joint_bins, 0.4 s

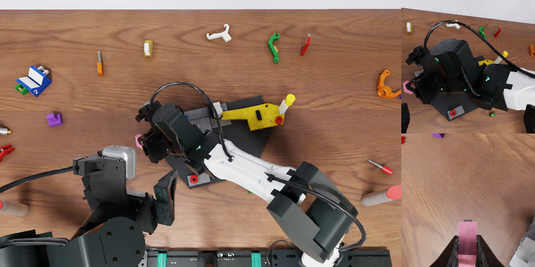R joints 50 111 69 -1 -16 21, 298 167 101, 25 71 -66, 65 -63 -43, 15. L joints -71 50 82 -74 -39 -51, 156 109 377, 78 -35 -53, -22 -93 29, 92. Camera 41 24 908, 32 0 -95, 0 -100 0

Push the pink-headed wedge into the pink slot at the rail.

117 131 155 81 126 170 0 139 133 123 131 143 123 250
